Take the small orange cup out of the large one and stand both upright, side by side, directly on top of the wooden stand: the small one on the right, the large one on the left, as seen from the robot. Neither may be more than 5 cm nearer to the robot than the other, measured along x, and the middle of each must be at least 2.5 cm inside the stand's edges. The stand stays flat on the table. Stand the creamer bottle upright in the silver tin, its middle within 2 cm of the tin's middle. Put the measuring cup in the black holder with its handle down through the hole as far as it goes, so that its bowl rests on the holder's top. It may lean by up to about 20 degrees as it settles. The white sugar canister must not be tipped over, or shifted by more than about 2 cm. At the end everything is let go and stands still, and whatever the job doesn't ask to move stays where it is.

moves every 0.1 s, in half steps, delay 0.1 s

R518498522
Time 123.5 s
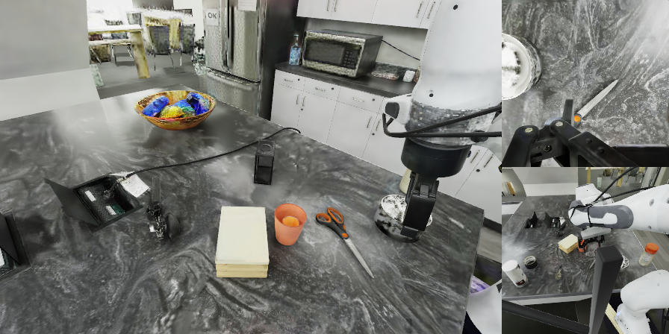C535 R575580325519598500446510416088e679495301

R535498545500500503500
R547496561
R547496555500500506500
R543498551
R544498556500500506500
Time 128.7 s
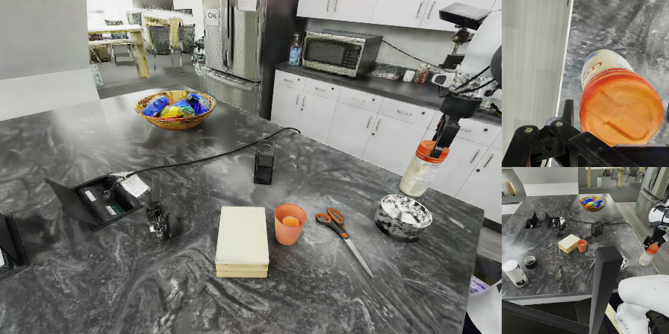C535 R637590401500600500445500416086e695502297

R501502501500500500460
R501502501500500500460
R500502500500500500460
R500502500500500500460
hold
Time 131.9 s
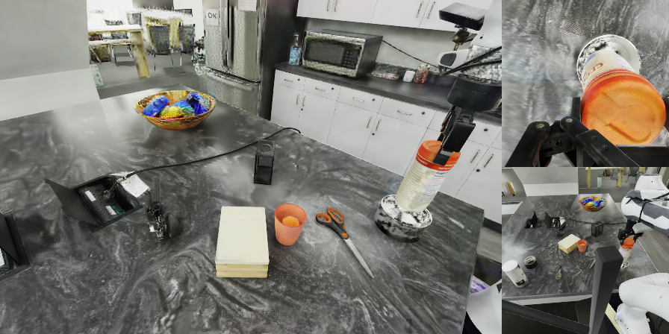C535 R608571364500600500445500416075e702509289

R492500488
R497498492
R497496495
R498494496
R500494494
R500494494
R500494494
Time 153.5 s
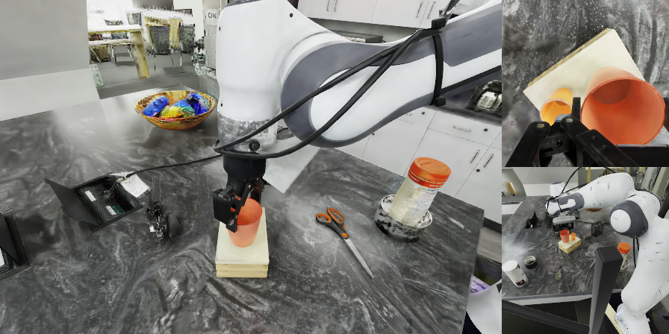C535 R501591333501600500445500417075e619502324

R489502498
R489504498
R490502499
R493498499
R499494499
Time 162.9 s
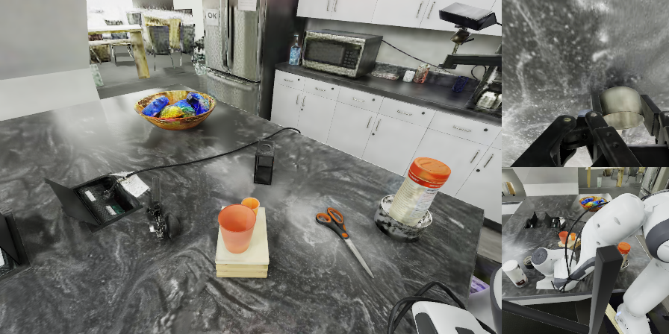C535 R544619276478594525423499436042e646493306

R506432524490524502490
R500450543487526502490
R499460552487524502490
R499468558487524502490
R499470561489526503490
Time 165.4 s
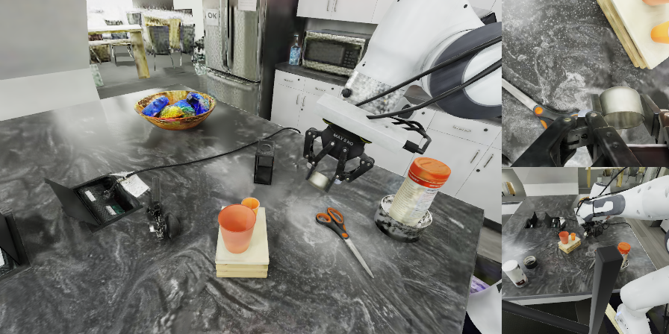C535 R539581352473596497420480556042e665492310

R492478563487526502490
R492478563486526504490
R494478561486526504490
R492476563486524504490
R495478563487524502490
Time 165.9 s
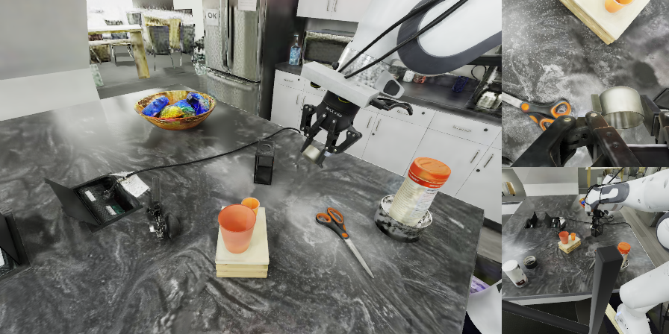C535 R538575369469595493437485576042e661491314

R494478561487526502490
R494478561489526503490
R494478561488524505490
R495486536493514502490
R496490531493512502490
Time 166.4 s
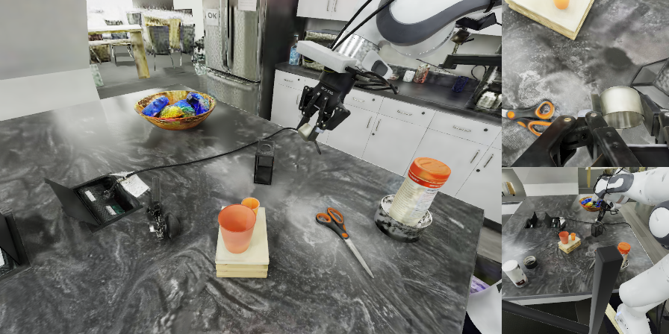C535 R537569385463593491456492589042e656491319

R495490530492514500490
R497490543493514502490
R497494527494508500490
R495498514496508502490
R498500514496508502490
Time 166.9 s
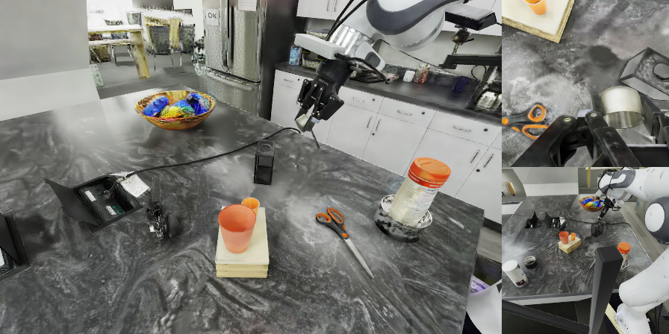C535 R536567393461592490466496594042e652492322

R497502521496508502490
R497504519496506502490
R497502516497506500490
R498500514497506500490
R498500514497506500490
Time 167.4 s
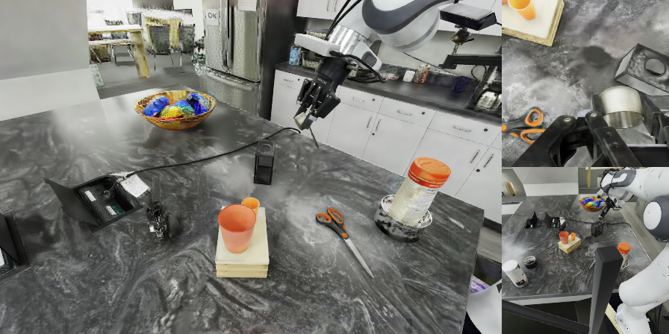C535 R536568397460591490472499596042e651492324

R498502511
R497500506
hold
hold
hold
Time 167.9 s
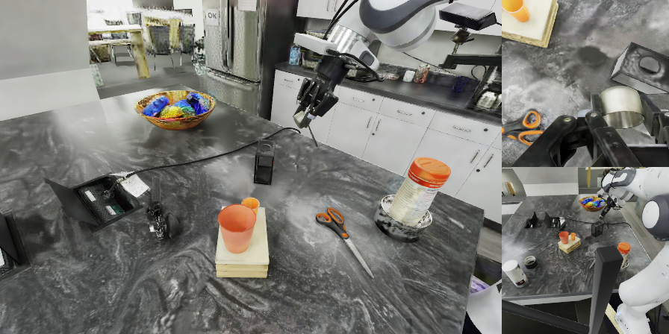C535 R535568399459591490474499597042e649492325

hold
R474494509495502514490
R448486516492502530490
R438486530491500537490
R442490532489498536490
R442486534489498536490
R443486537492500536490
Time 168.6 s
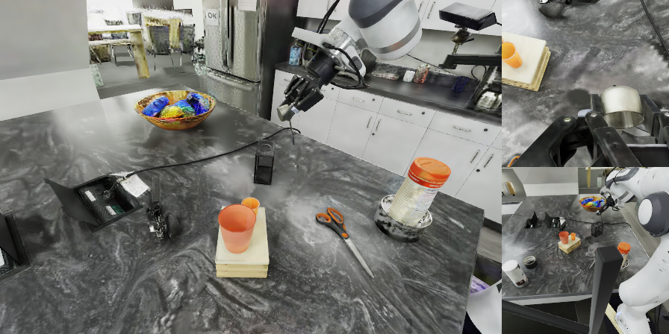C535 R523565404437576483475500597042e645494329

R447490538493500534490
R450496535492500533490
R472510523494500519490
R488518511
R497518497
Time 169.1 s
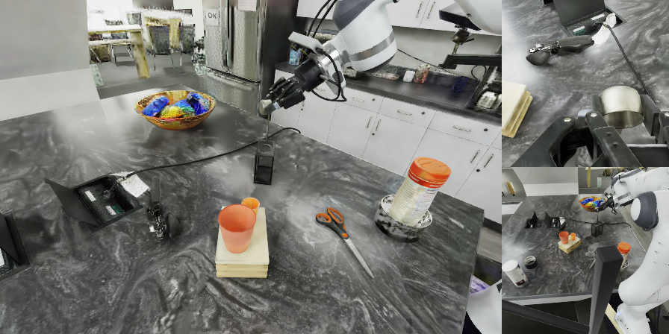C535 R512565412421557479475500597042e637497336

R500520500
R501528501
R501526501
R500524500
R500524500
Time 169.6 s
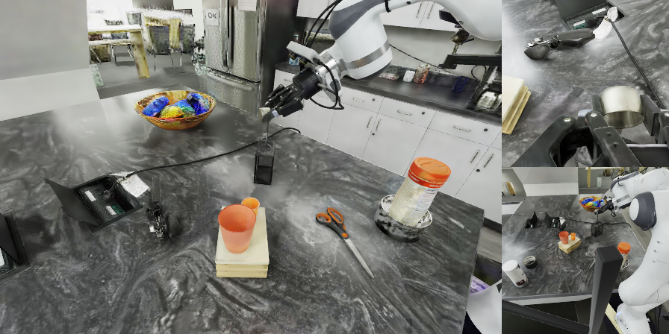C535 R512571412421557479475500597042e635498337

R501542501
R504558501
R506564503
R503550503
R503536503
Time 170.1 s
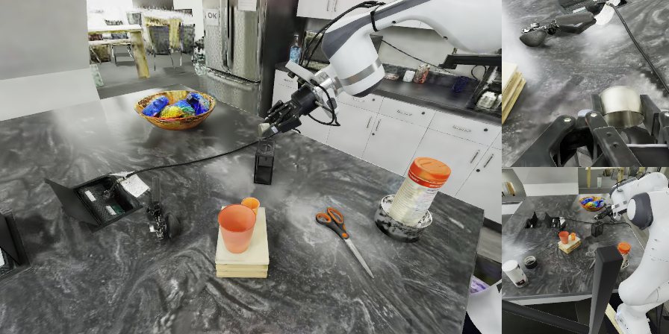C535 R512583412421557479475501597042e633499340

R503520500
R503518500
R501516501
R503522500
R501520501
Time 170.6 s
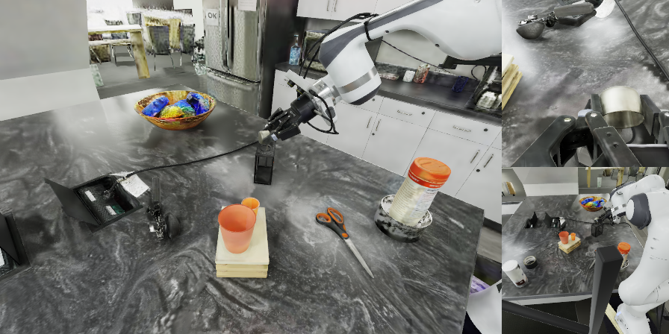C535 R513589412421557479475500597042e631501341

R501514501
R501514501
R503516500
R503512500
R501506501
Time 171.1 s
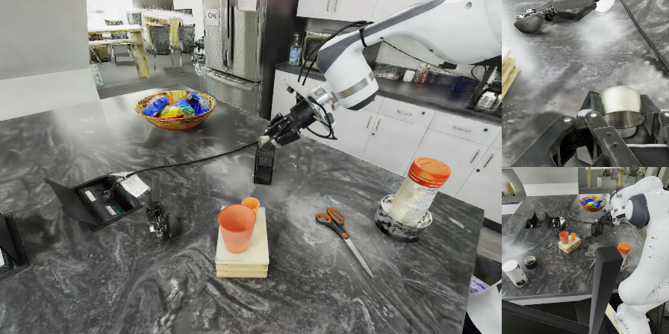C535 R513593412421557479475500597042e630501342

R501504501
R500506500500500500521
R500506500500500500521
R500506500501500499521
R501502501501500499513
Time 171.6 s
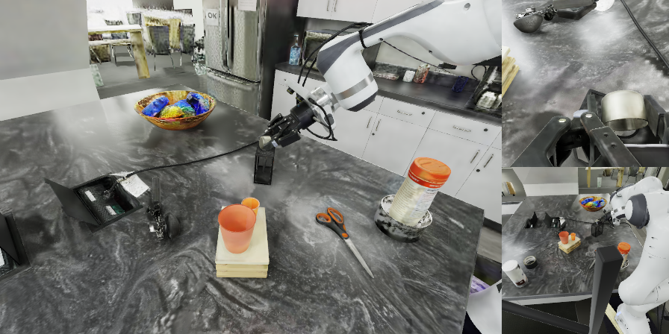C535 R513594412421557479475500597053e629502342

hold
hold
hold
hold
hold
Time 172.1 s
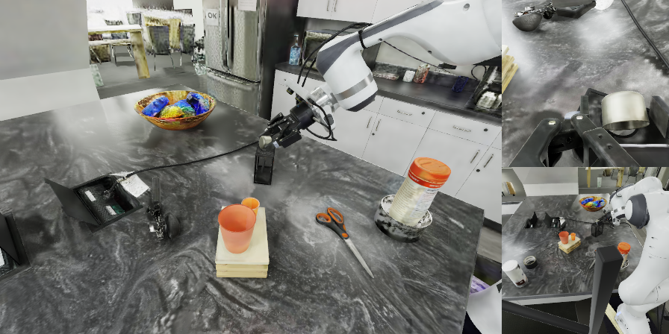C535 R513594412421558479475500597062e630501342

R501474499
R501448499
R511432502500500500526
R524440506500500500526
R536452511500500500523
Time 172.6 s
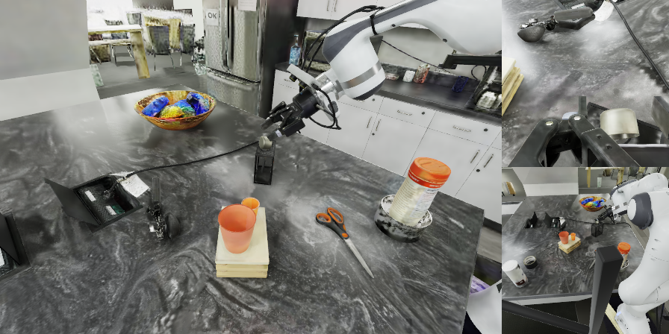C535 R514583412421558480475500597070e633499339

R539452508499500501514
R523472504
R507496501
R496510499
R496504502
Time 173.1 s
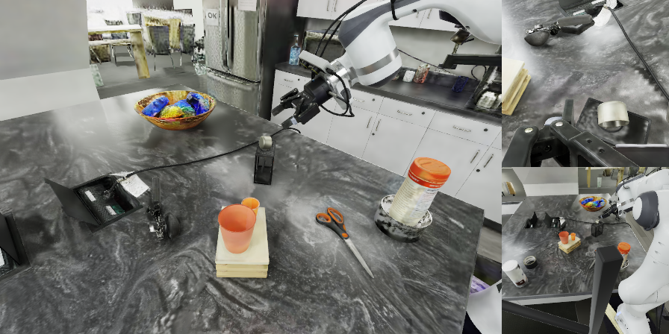C535 R520576414421557479475500597088e639497337

R497498503
hold
hold
hold
hold
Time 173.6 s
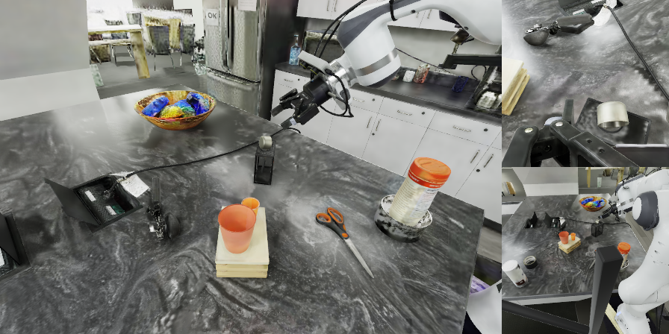C535 R520576414421557479475500597088e638497337

hold
hold
hold
hold
hold
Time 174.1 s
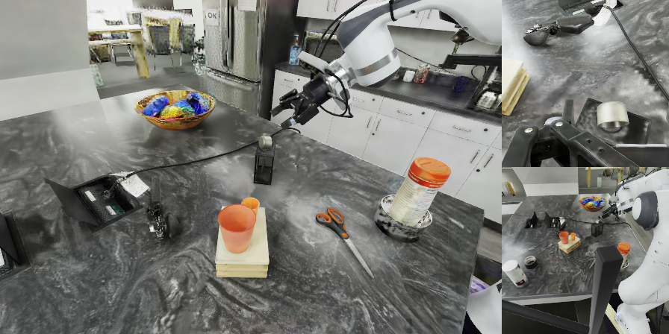C535 R520576414420557479475500597088e638497337

hold
hold
hold
hold
hold
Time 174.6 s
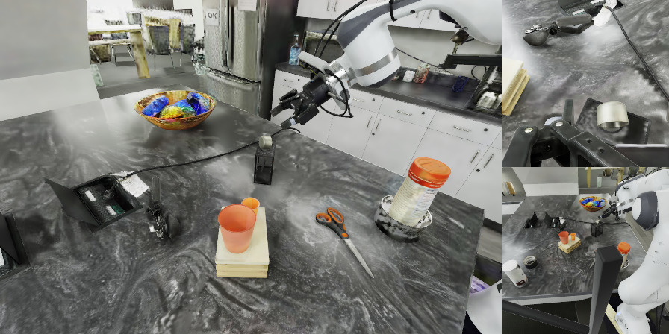C535 R520576414420557479475500597088e638497337

done
